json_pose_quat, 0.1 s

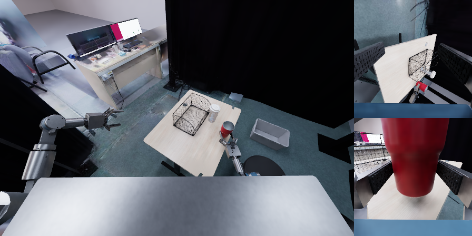R 571 -383 67, 100 6 -4, 6 -100 -1, 74. L 572 382 253, 60 -50 -62, 53 -33 78, 92. Base. Camera 53 -2 901, 62 1 -78, 0 -100 -1
{"right": {"position": [0.571, -0.383, 0.067], "rotation": [0.025, -0.720, -0.018, -0.693], "gripper": 0.074}, "left": {"position": [0.572, 0.382, 0.253], "rotation": [0.403, 0.797, 0.417, 0.168], "gripper": 0.092}, "base": [0.000, 0.000, 0.000]}

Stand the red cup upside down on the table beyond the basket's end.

{"right": {"position": [0.561, -0.384, 0.076], "rotation": [0.024, -0.723, -0.020, -0.690], "gripper": 0.034}, "left": {"position": [0.573, 0.382, 0.252], "rotation": [0.402, 0.798, 0.417, 0.168]}, "base": [0.000, 0.000, -0.002]}
